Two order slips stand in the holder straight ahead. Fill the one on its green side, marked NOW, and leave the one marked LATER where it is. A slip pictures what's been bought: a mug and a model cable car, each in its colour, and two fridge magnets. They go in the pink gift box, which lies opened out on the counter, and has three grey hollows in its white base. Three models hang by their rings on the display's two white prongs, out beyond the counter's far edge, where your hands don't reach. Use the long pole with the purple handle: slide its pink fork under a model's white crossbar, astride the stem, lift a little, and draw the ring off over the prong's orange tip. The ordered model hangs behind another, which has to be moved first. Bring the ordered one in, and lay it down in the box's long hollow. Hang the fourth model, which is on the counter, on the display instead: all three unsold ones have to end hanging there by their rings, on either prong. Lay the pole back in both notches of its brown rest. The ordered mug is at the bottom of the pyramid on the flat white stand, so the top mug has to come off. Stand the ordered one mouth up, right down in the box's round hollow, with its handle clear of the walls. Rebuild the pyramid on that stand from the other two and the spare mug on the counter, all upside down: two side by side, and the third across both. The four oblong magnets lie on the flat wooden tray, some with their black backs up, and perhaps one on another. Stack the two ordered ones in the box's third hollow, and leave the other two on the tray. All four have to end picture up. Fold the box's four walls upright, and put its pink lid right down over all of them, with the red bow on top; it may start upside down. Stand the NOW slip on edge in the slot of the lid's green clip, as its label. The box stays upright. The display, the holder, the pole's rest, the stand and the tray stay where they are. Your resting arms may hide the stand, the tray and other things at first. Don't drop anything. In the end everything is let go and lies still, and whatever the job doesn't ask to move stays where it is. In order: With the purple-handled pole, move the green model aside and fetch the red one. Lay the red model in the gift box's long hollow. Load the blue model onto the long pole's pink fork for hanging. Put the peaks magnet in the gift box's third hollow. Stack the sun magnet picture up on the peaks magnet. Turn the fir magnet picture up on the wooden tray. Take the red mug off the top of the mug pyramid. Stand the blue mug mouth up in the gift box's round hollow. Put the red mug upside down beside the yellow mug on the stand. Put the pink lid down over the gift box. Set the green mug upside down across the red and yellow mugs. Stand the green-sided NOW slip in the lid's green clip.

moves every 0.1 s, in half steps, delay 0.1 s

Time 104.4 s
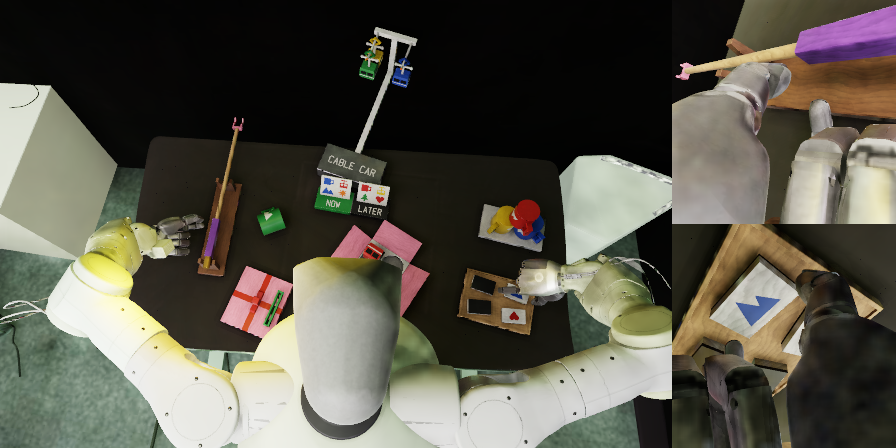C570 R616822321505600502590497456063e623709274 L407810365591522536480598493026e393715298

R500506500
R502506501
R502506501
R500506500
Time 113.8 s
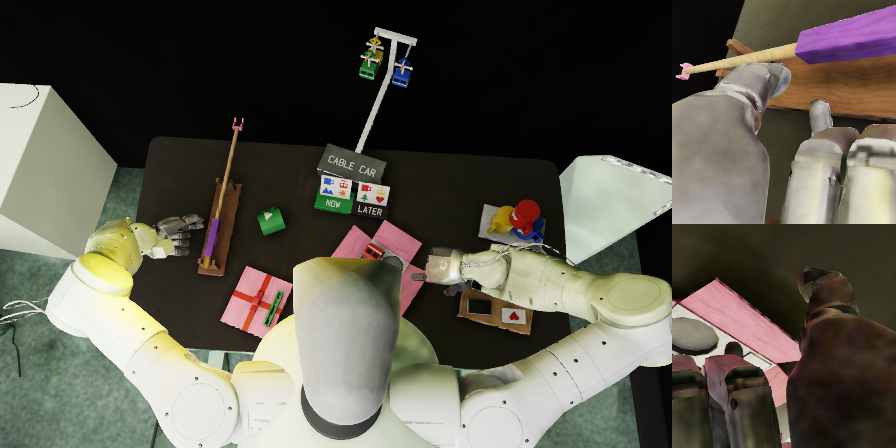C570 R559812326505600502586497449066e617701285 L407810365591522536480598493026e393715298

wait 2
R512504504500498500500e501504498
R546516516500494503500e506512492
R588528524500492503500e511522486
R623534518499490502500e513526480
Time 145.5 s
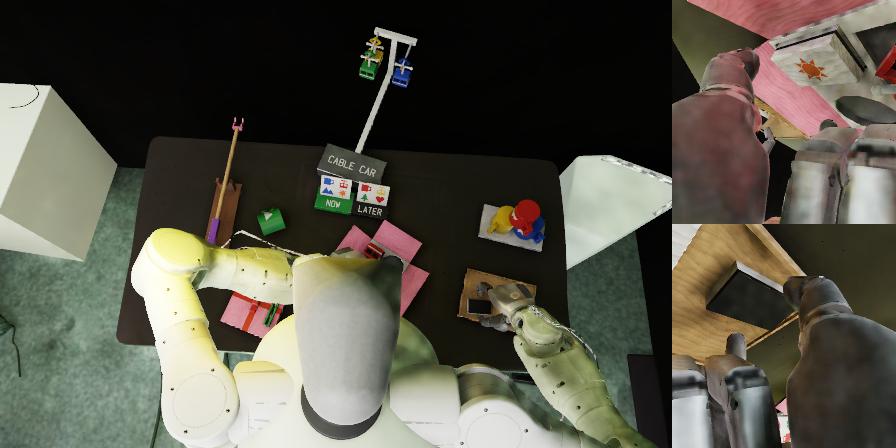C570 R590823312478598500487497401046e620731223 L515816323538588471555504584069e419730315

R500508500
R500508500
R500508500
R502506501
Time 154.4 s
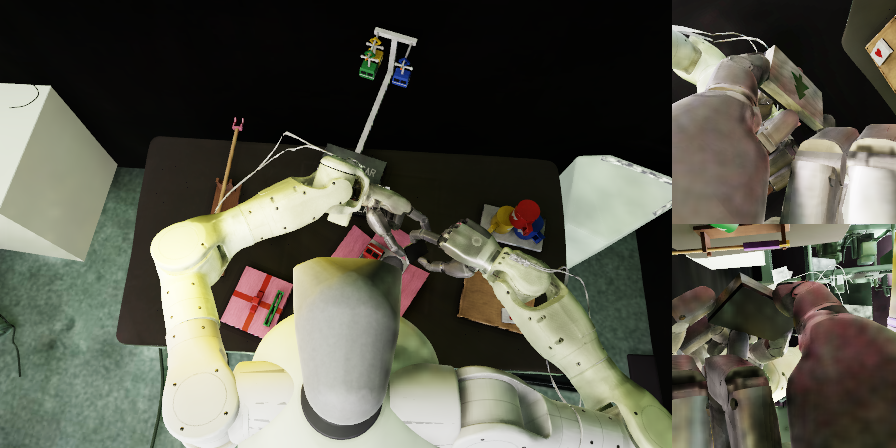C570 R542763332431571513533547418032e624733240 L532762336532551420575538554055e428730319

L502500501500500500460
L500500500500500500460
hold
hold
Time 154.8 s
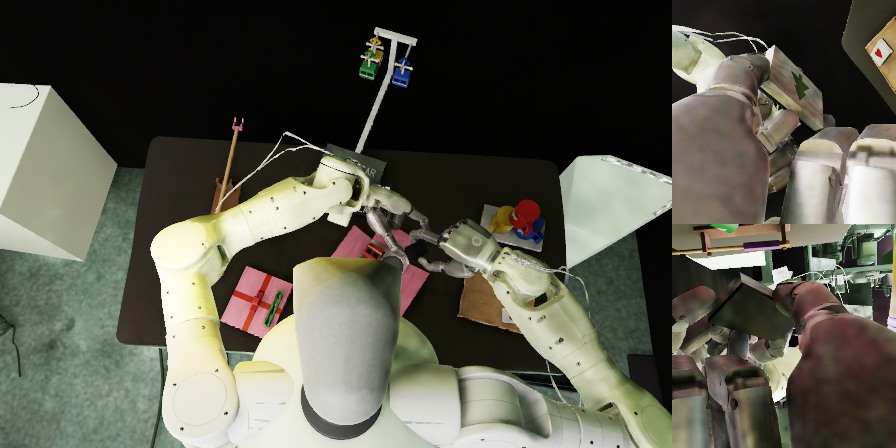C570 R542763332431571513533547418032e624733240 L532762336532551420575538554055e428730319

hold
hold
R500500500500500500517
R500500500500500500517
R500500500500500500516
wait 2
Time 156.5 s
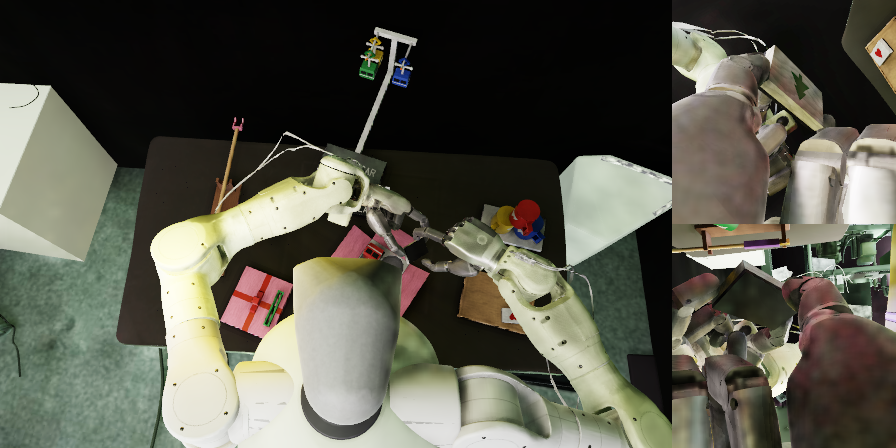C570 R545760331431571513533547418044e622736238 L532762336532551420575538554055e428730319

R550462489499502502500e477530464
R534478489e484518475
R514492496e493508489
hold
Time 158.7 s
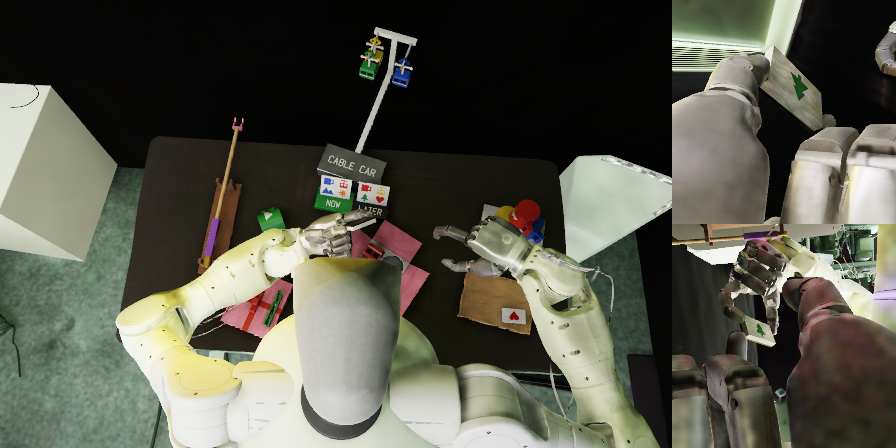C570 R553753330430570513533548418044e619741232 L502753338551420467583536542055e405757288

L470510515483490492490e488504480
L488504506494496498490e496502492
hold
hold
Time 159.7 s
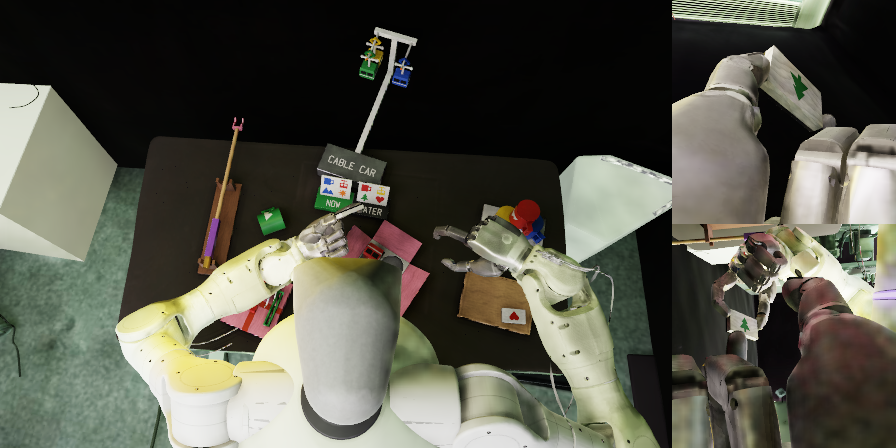C570 R553753330430570513533548418044e619741232 L501755345545411491582537545055e406760286

L577528564447478483490e570528530
L587540551445482489490e573524530
L586546533450488496490e567518525
L576540517460492499490e556512519
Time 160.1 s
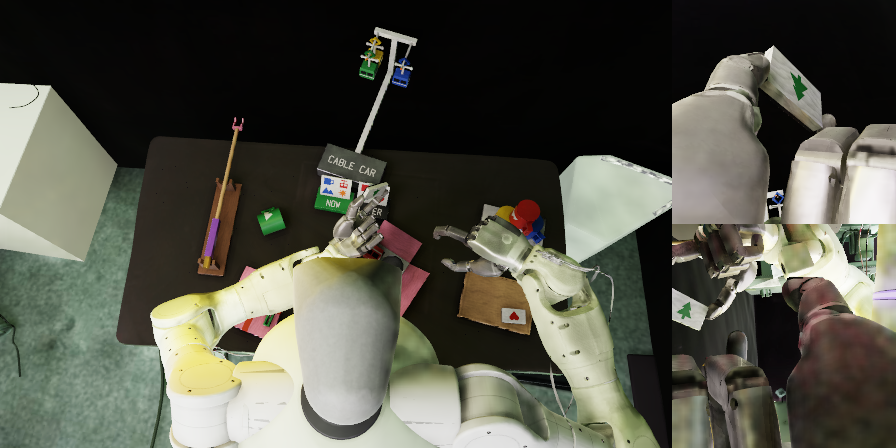C570 R553753330430570513533548418044e619741232 L518760357535412533579546541055e419765291

L547524504476496501490e534506512
L520508501492500501490e512502504
hold
hold
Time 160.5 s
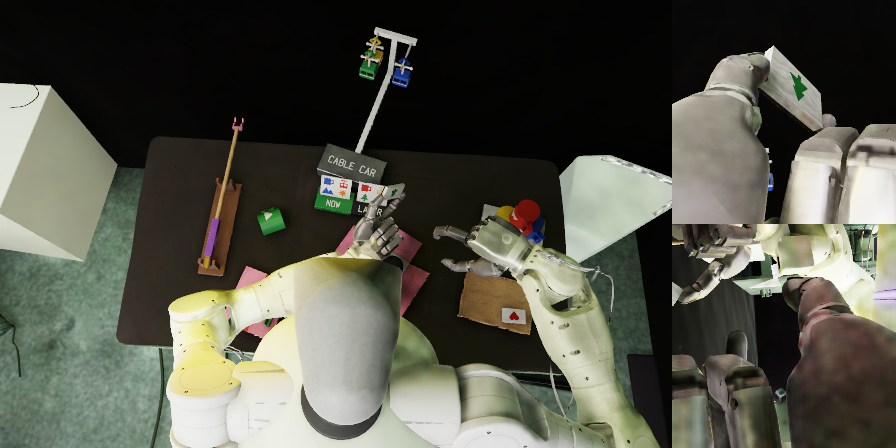C570 R553753330430570513533548418044e619741232 L526764358534418547578552535055e426767294

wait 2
R502502507502504501500e498504499
R507508526507512508500e492518501
R513518551514520514500e483536505
R515526568521528519500e476550511
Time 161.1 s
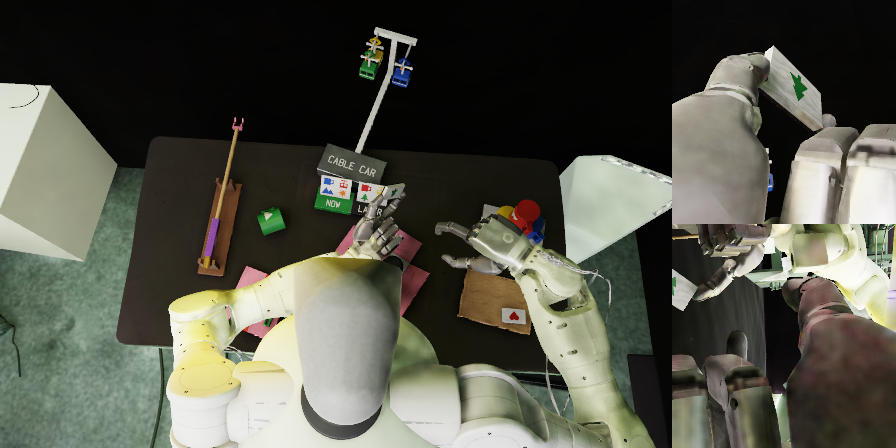C570 R554755334428567520525552418044e617744232 L526764358534418546578552535055e426767294

R509532579523534523500e466558517
R498536580524534527500e460564527
R480534576526530528500e456566536
R464532568524526527500e452562544
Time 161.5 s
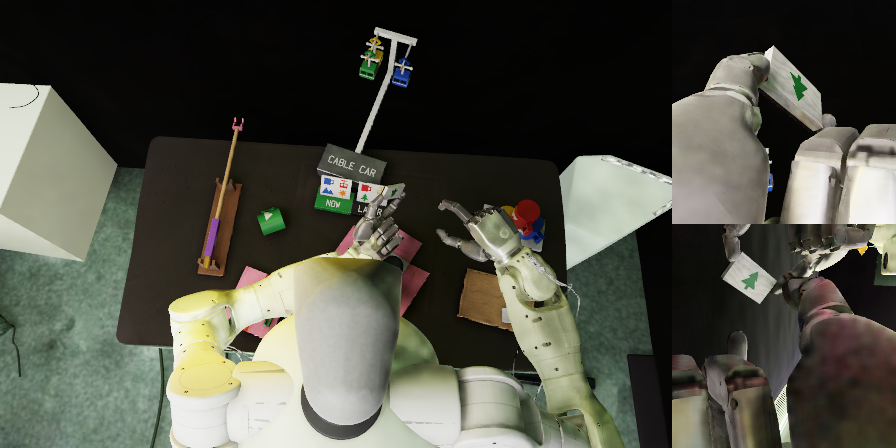C570 R554762351426547548495567426044e610756237 L526764358534418546578552535055e426767294

R445524556524520527500e451556548
R435514543521514525500e453548547
R435508530519510521500e458536543
R445502518516506515500e470524535
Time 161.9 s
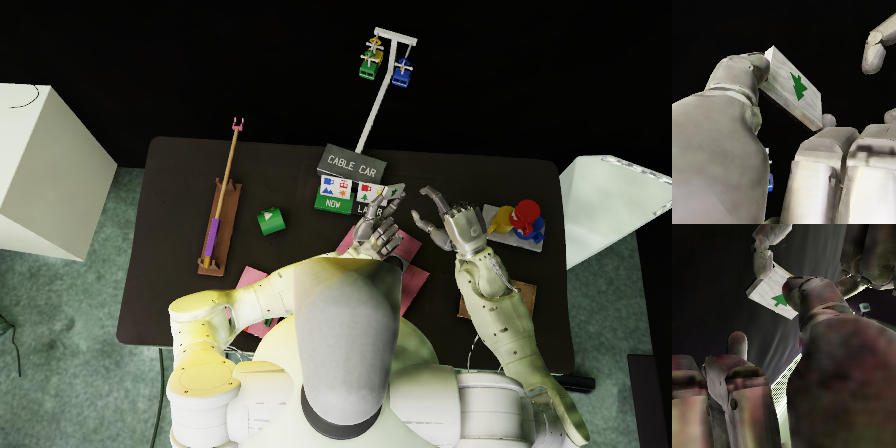C570 R543767362427524564472575440044e601767246 L526764358534418546578552535055e426767294

R465498508509502507500e481514521
R488498503e492504507
hold
hold
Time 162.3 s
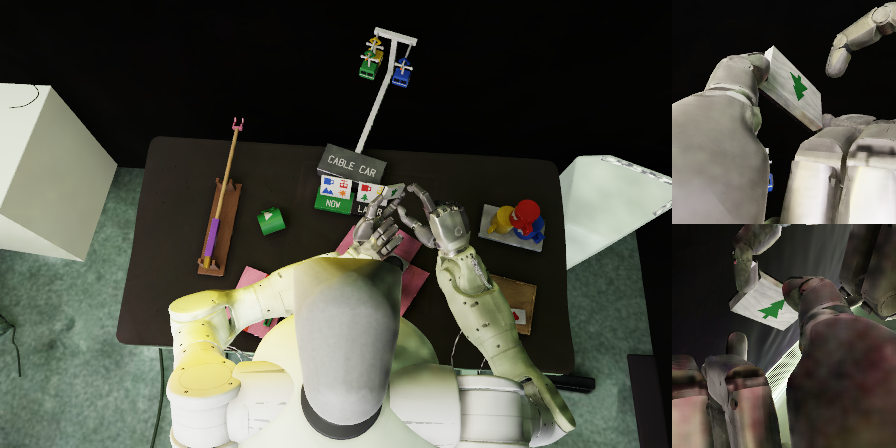C570 R537767364428517567467577445044e597771250 L526764358534418546578552535055e426767294

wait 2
R498500503
R493502505
R493502505
R495502506e478514498
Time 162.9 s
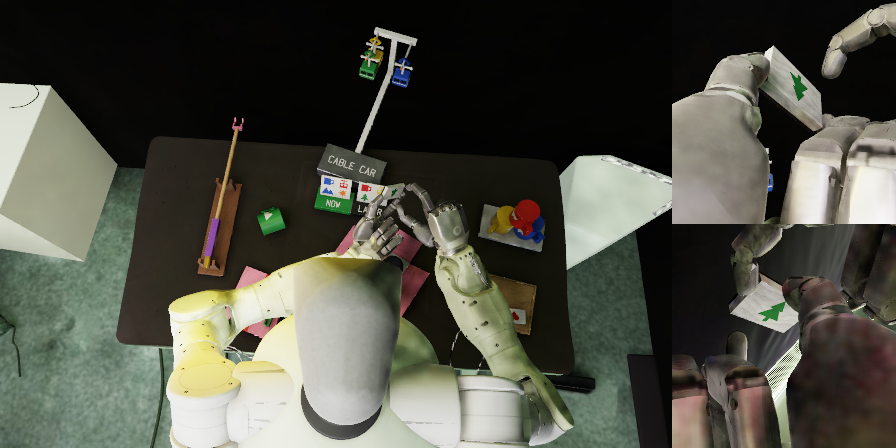C570 R536767365428516567467577446044e596771251 L526764358534418546578552535055e426767294

R495502506500500503500e474516497
R495502503
hold
R498500503
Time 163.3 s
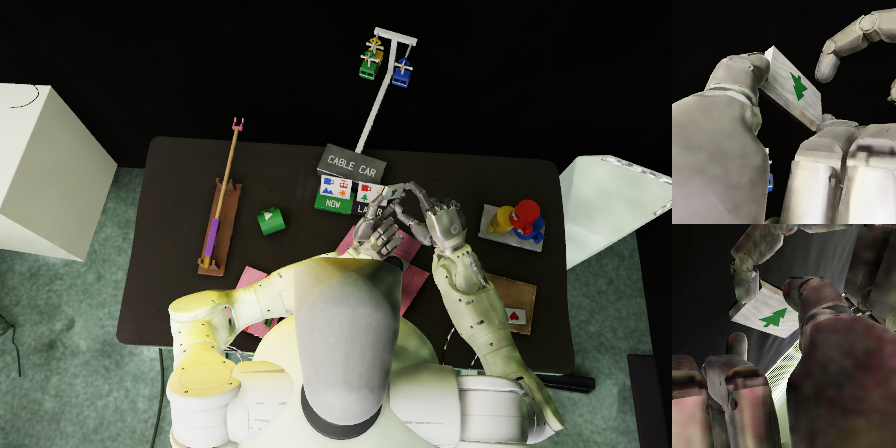C570 R535767366427515567466577446044e592773251 L526764358534418546578552535055e426767294

R496500505
R495500506e482510501
R495502506e482510501
R495502503
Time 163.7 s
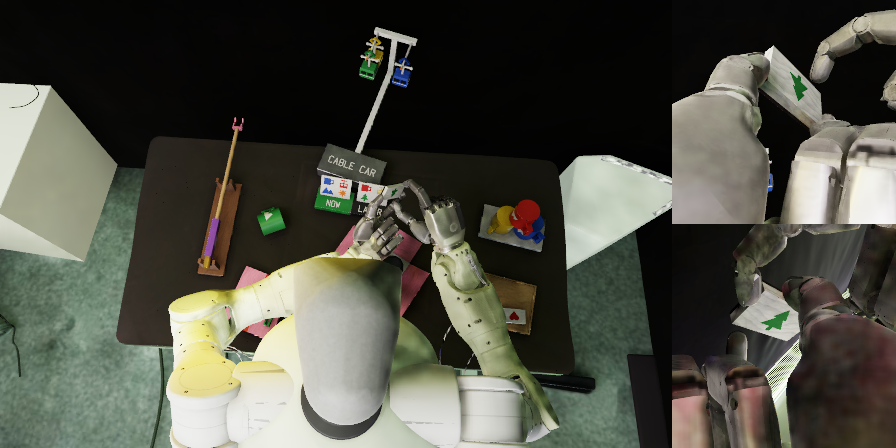C570 R534767367427515567466577446044e591774251 L526764358534418546578552535055e426767294

R495502503502500501500
R495502506
R498500503
hold
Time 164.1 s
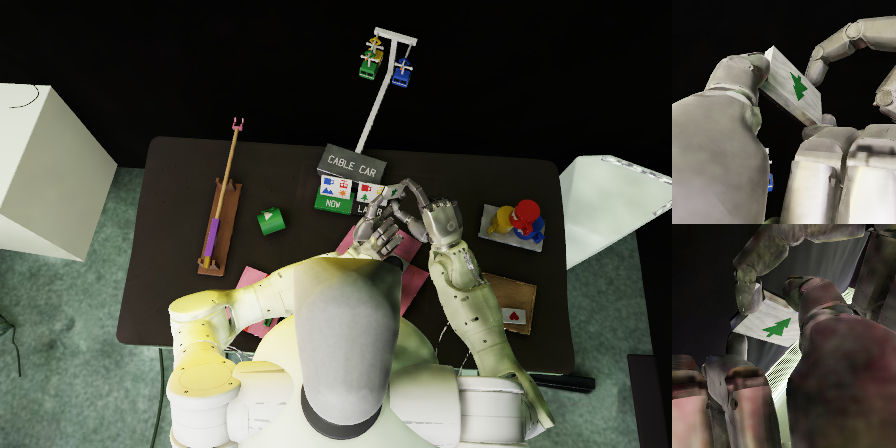C570 R533767368427514567465577446044e589775252 L526764358534418546578552535055e426767294

hold
hold
R500500500501500498460
R500500500500500500460
R498502499500500500470
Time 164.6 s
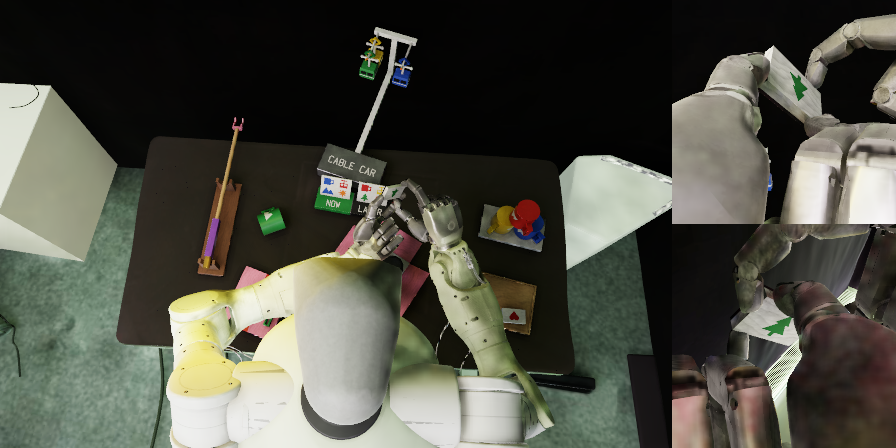C570 R533767368427514567465577447032e589775252 L527764358534418546578552535055e426767294

R498502499500500500470
R500502500500500500470
hold
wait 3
L500500500500500500520
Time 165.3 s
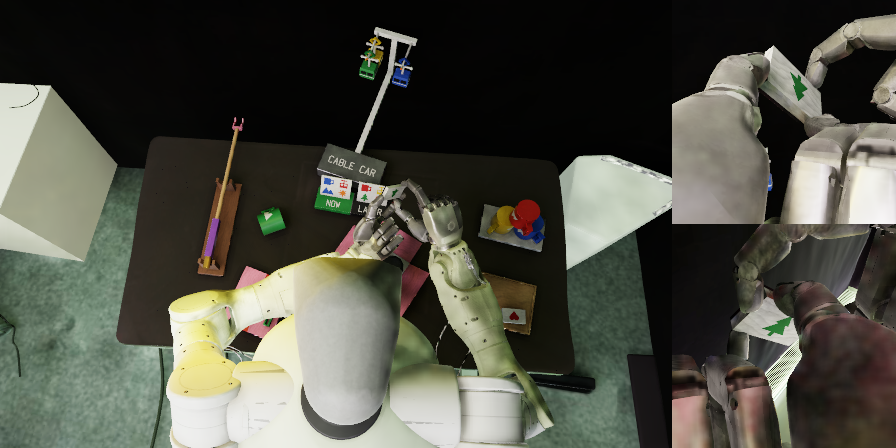C570 R533767368428514567465577447032e589775252 L527764358534418546578552535055e426767294

L500500500500500500520
L500500500500500500517
L501502498
hold
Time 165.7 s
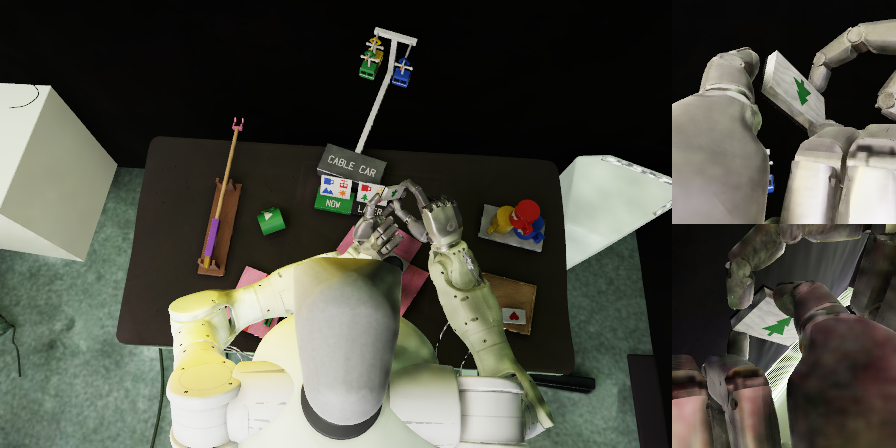C570 R533768368427514567465577446032e589775252 L526764358534418546578552535069e426767294

hold
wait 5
L490528484e496508486
L468578454e485522460
L464586446e482522455
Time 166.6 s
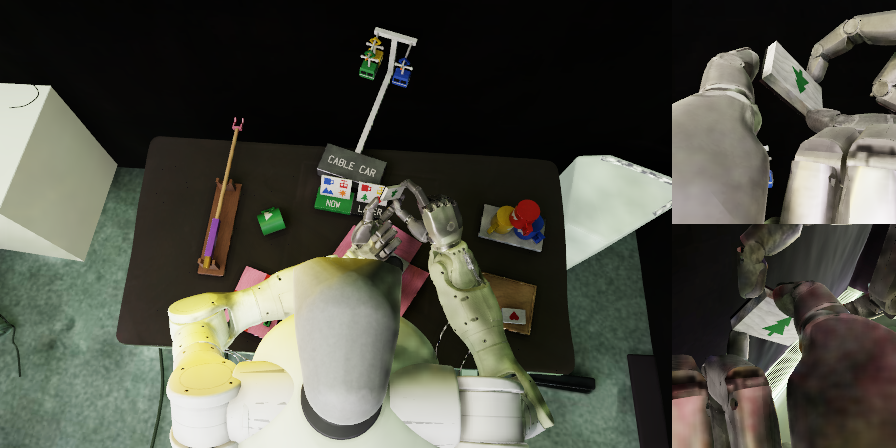C570 R533768368427514567465577447032e589775252 L524769355534418546578552535069e425768292

L482544471e492510478
L497506495
hold
hold
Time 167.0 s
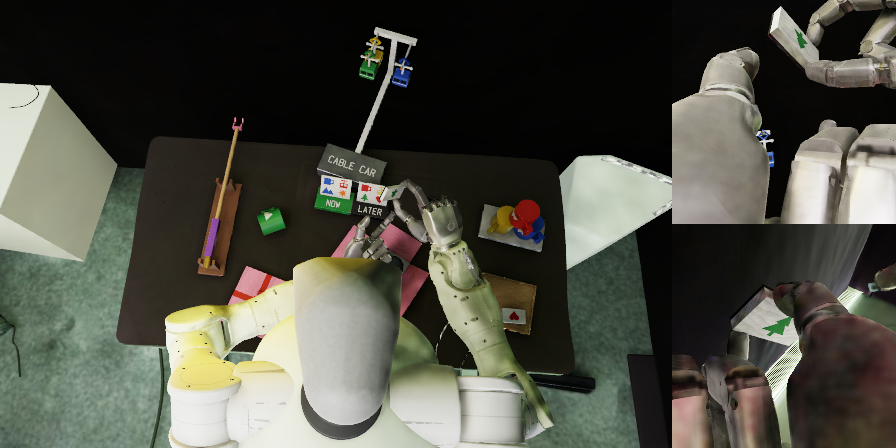C570 R533768368427514567465577447032e590775251 L521777350534418547578552535069e423770287

hold
R511512496495500496490e509496492
R545544485486502489490e530484472
R589580468473504479490e554466451
R623604447465504470490e573446433
R640606427460500463490e583424431
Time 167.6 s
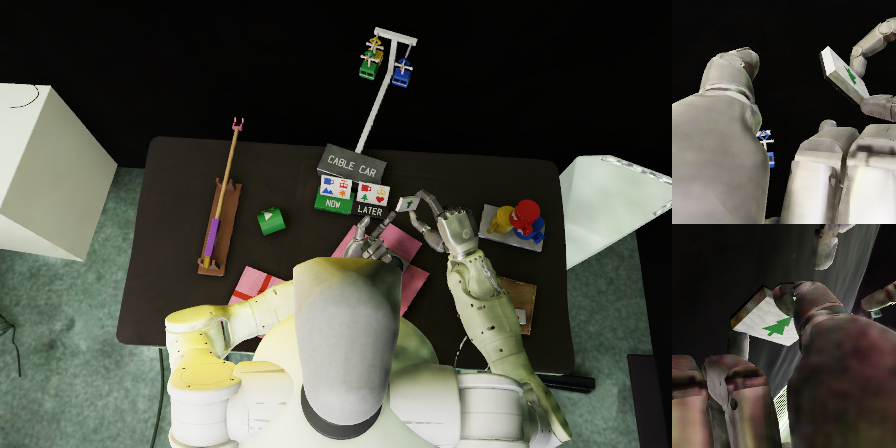C570 R547780363431532566473572437032e597769245 L521777350534418546578552535069e423770287

R640594414454496461490e588404437
R628574413453492460490e583390453
R607554416454486461490e573384476
R582536425459484468490e561390494
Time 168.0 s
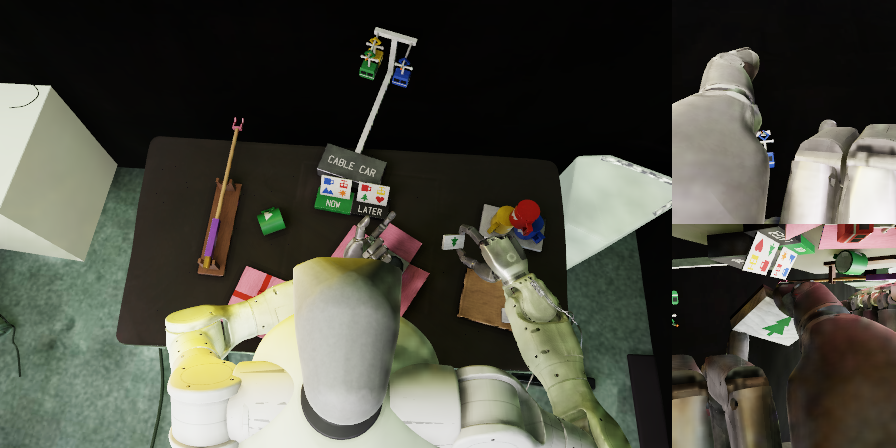C570 R576798345444569546494552415032e614749233 L521777350534418546578552535069e423770287

R554522441464484474490e544406509
R531514458474486482490e530430516
R514506476485490490490e516460512
R506504489492496497490e505484507
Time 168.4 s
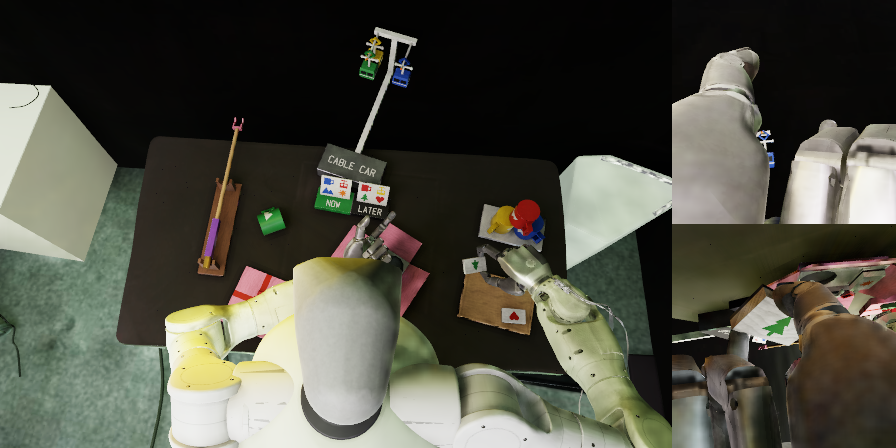C570 R587803334454586523511531406032e623732234 L521777350534418546578552535069e423770287

hold
hold
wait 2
R510526487489496491490e501498506
R540578455465490470490e505496517
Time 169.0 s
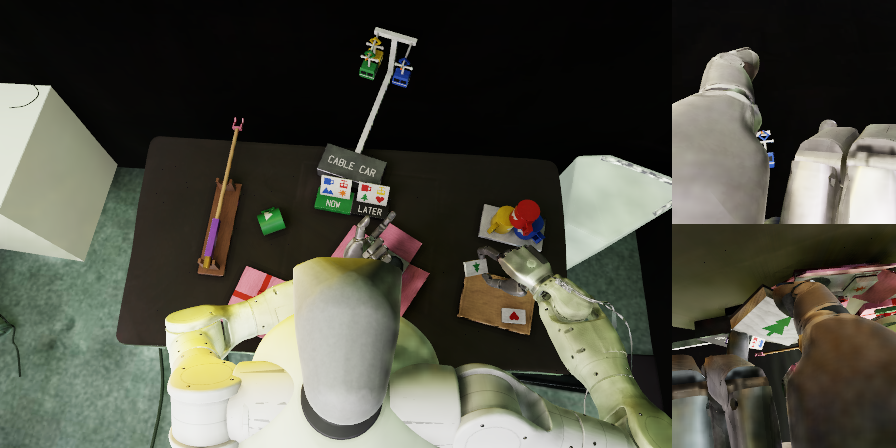C570 R588804332456588519513527405032e624730235 L521777350534418546578552535069e423770287

R571604433452488454490e505492522
R568578444461492462490e505494519
R530530478484498485490e501498508
R505504497
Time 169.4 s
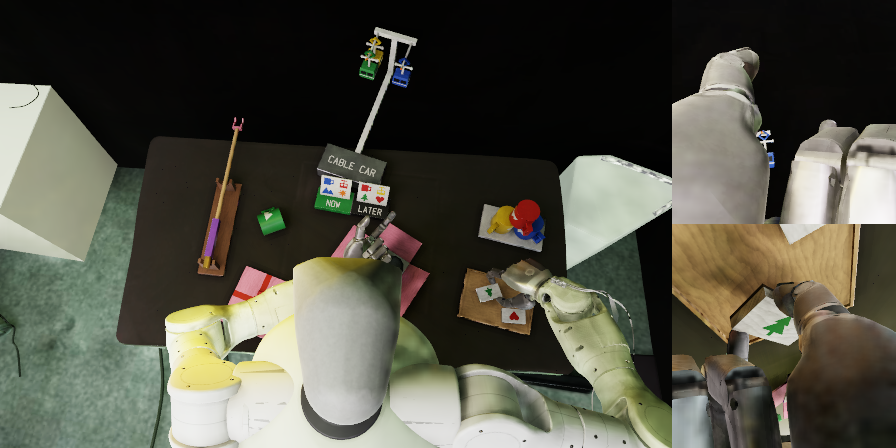C570 R600820321479597492522496402032e625729238 L521777350534418546578552535069e423770287

hold
hold
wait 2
R502504501
R502506501
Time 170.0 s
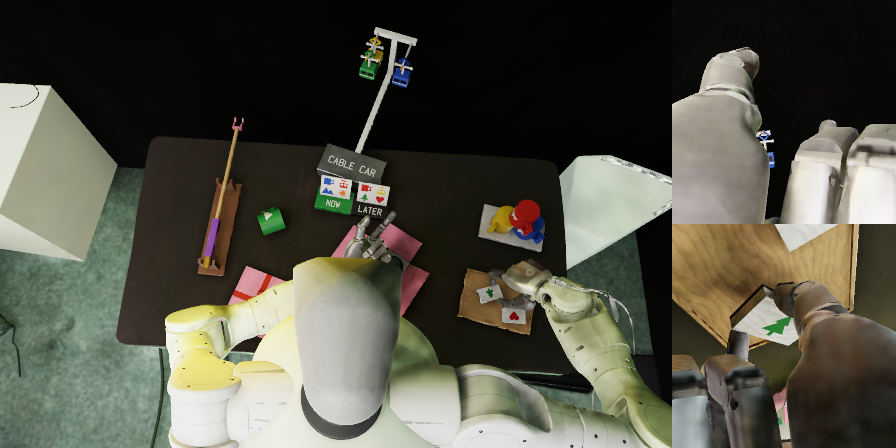C570 R601821321479597491522496402032e625729239 L521777350534418546578552535069e423770287

R500508500
R500508500501500498490e504486514
R502506501e508482516
R503504502
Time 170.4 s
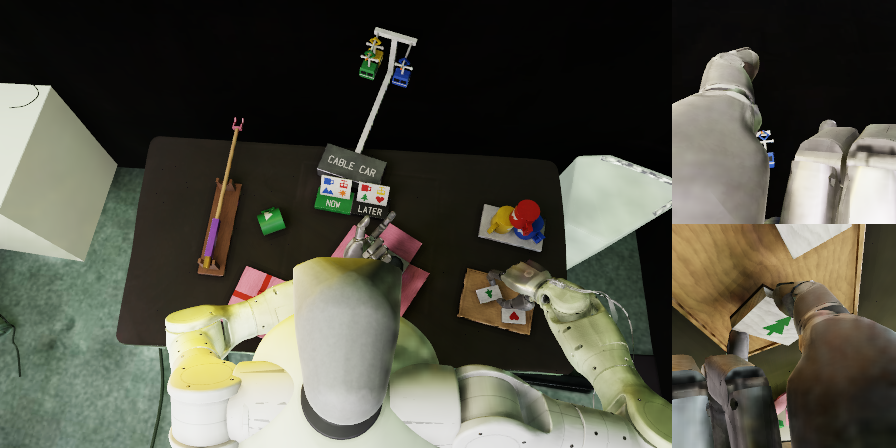C570 R601823321480598492522496402032e625729240 L521777350534418546578552535069e423770287

R500506500
R500506500
R500508500
R500508500e503494510
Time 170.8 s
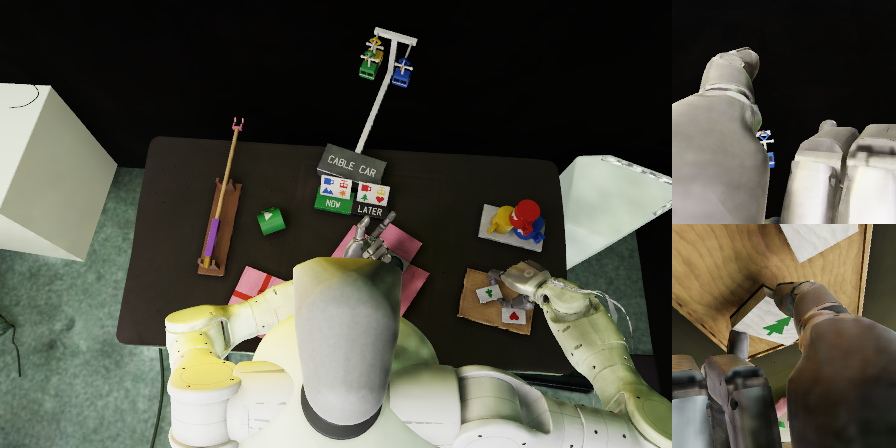C570 R601824321480598492521496402032e625729241 L521777350534418546578552535070e423770287

R498506499e504490511
R502506501
R500504500
hold
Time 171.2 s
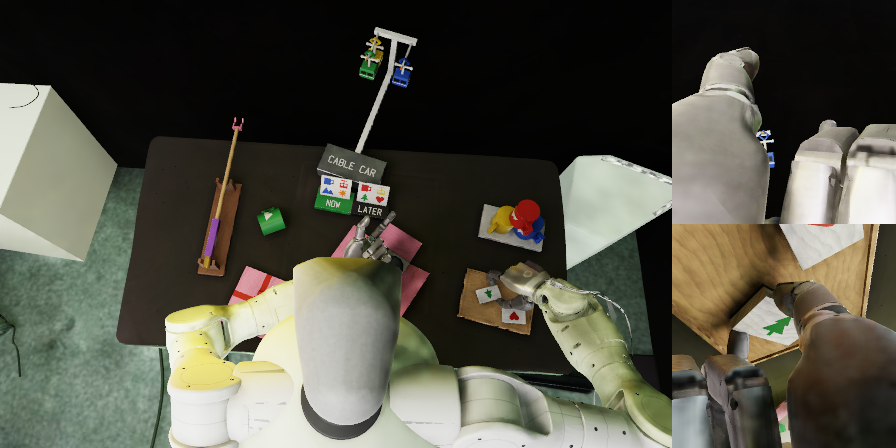C570 R601825321480598492521496402032e625729242 L521777350534418546578552535070e423770287

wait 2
R501500498500500500517
R501500498500500500517
R500500500500500500516
hold
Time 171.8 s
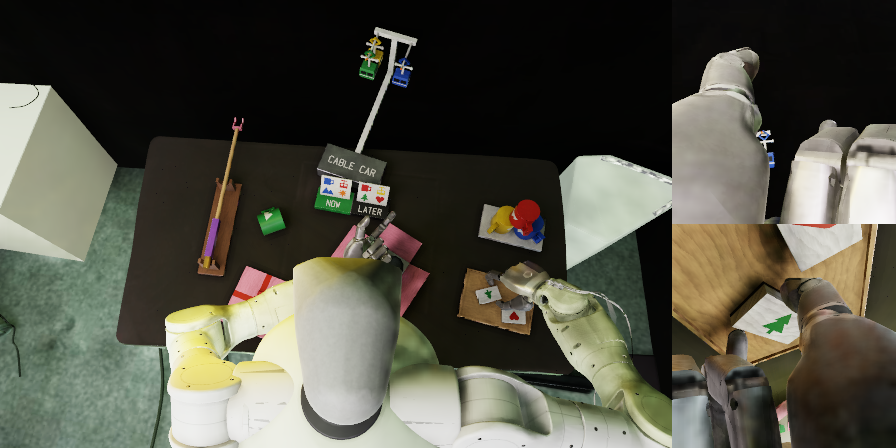C570 R601825321480598492522496402042e625729242 L521777350534418546578552535070e423770287

hold
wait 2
R500490500
R500480500
R503478500
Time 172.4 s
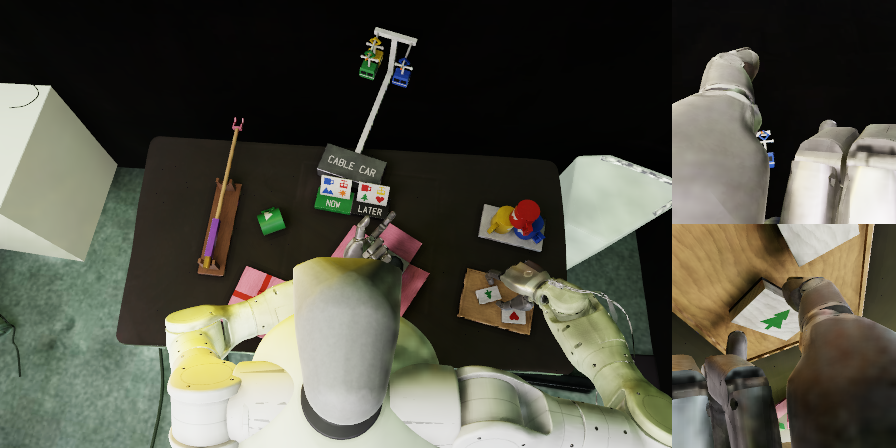C570 R601824321480598492521496402044e626727242 L521777350534418546578552535070e423770287

R503478500
R502488501
hold
Re501492506
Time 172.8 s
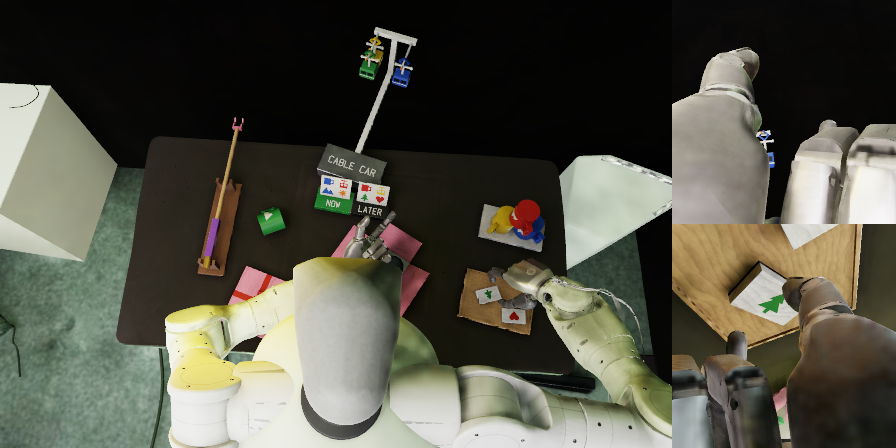C570 R601820321480598492521496402044e627722244 L521777350534418546578552535070e423770287

Re501490506
hold
hold
hold
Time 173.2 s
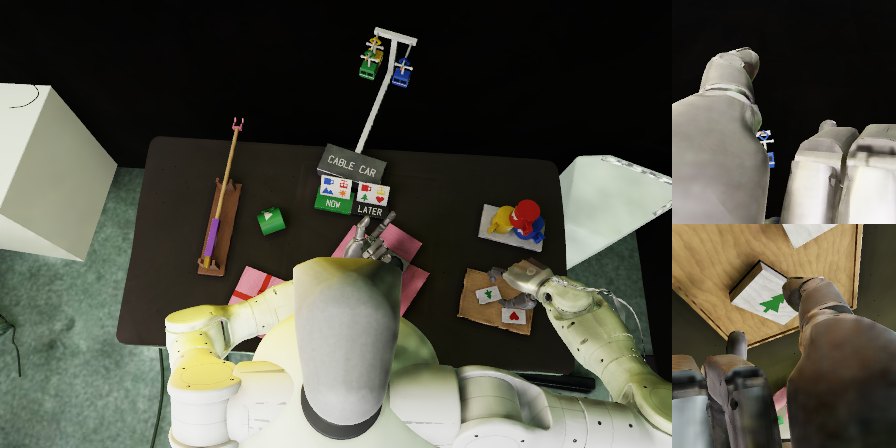C570 R601820322480598492522496402044e627721244 L521777350534418546578552535070e423770287

hold
hold
hold
hold
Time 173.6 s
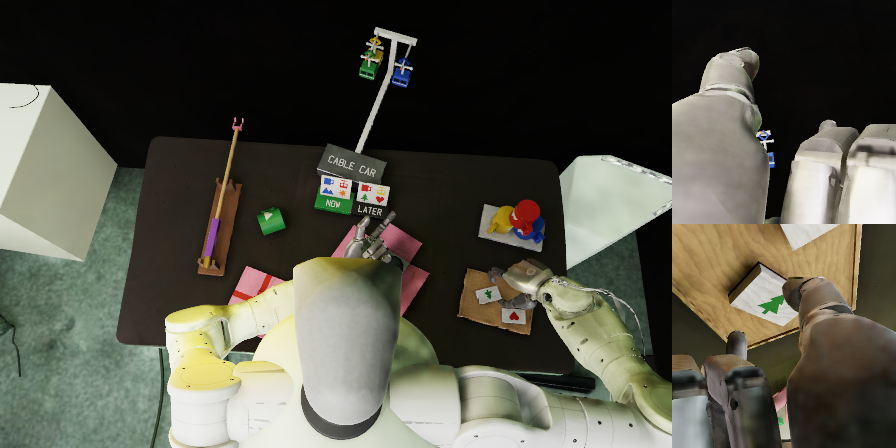C570 R601820321480598492522496402044e627721245 L521777350534418546578552535070e423770287

R500498503501502498500e500494503
R503490515501506498500e501494506
R505482532501508498500e501498508
R510472549501514496500e501498511
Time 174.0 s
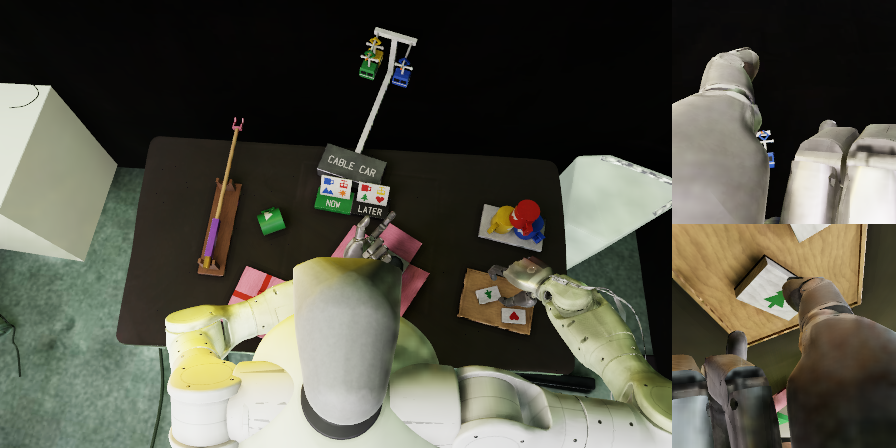C570 R601819324480598493519497402044e627720245 L521777350534418546578552535070e423770287

R512460558501518496500e502494514
R516452564502518494500e502492514
R519444566502520494500e502492514
R519436566502522494500e502488514
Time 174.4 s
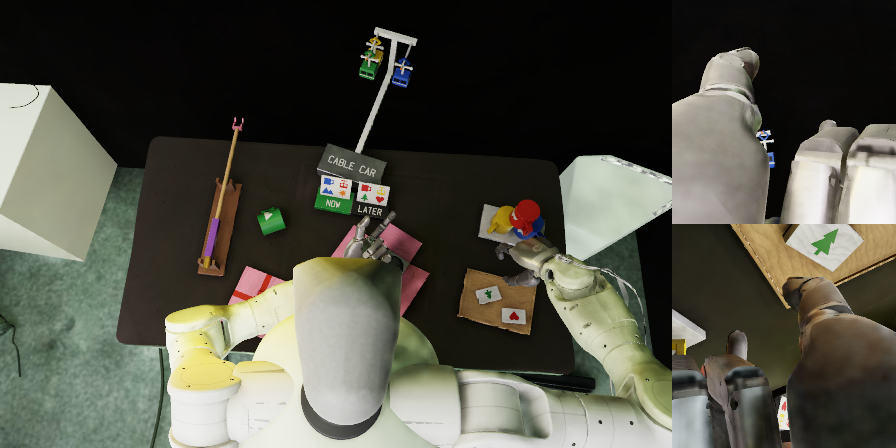C570 R604810336483598496506497400044e628719248 L521777350534418546578552535070e423770287

R522430563501524493500e502486514
R524426557501524493500e501486511
R526426548499522494500e501484508
R526428538499520494500e501484508
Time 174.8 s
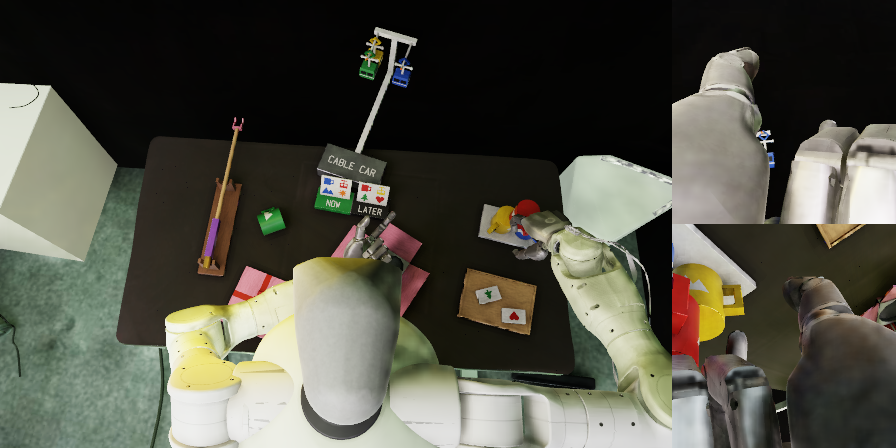C570 R609796348487599498488496401044e628717251 L521777350534418546578552535070e423770287

R525428533502520494500e502484504
R520436523499518494500e500486503
R518444516498514496500e500488503
R514452511500512497500e500490500
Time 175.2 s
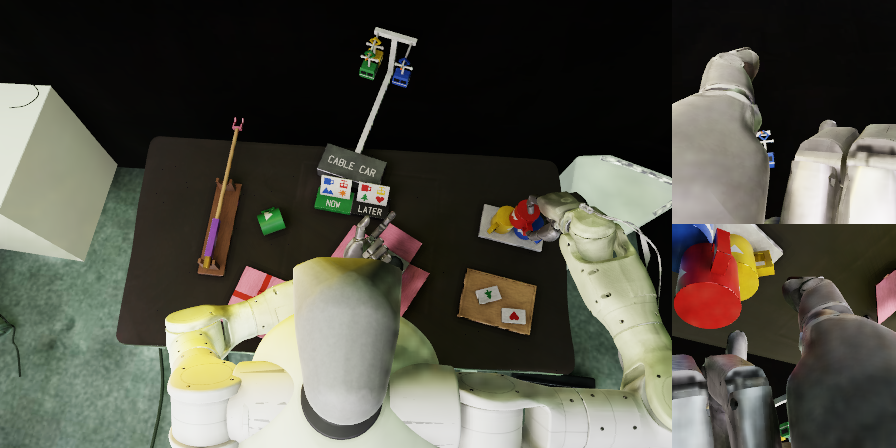C570 R614782354490600499475496403044e628714252 L521777350534418546578552535070e423770287

R513466506500510497500e500492500
R508480503e500496500
R503494500e500498500
hold
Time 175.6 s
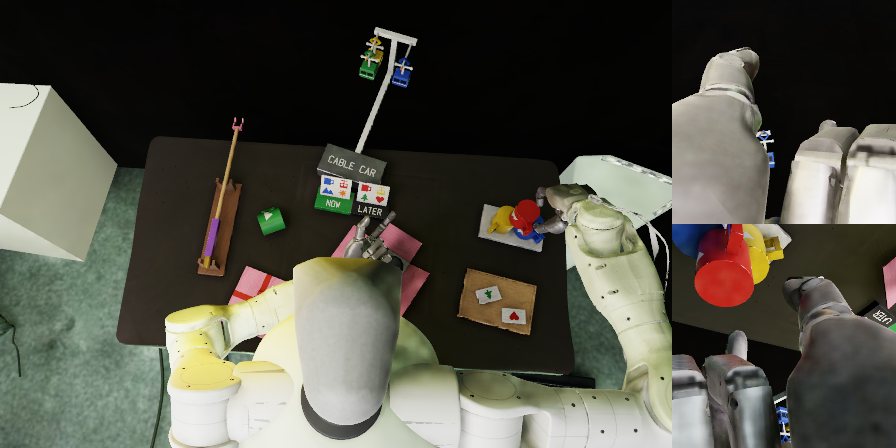C570 R615776356491600499469496405044e628713252 L521777350534418546578552535070e423770287

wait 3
R505510507498504499500e499510507
R514538518498514496500e497528523
R517566534496520492500e492544542
R512572543494518488500e488548557
